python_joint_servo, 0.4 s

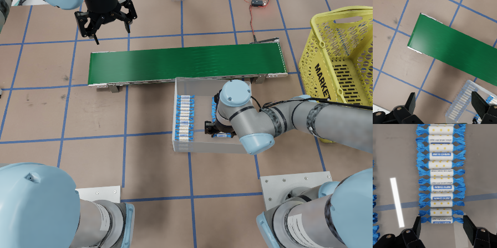R joints 110 -88 141 -144 -91 26, 282 -127 18, 0 0 -100, -10 -99 0, 70. L joints -96 -90 -89 -91 93 -32, 477 199 342, -1 5 -100, 43 -90 -5, 89. Camera -38 20 897, 39 -2 -92, -6 -100 -1
right.servo_j([1.922, -1.533, 2.465, -2.506, -1.587, 0.457])
right.gripper.move(0.070)
left.servo_j([-1.675, -1.567, -1.548, -1.592, 1.623, -0.558])
left.gripper.move(0.089)

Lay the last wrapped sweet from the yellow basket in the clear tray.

right.servo_j([1.921, -1.565, 2.452, -2.463, -1.587, 0.456])
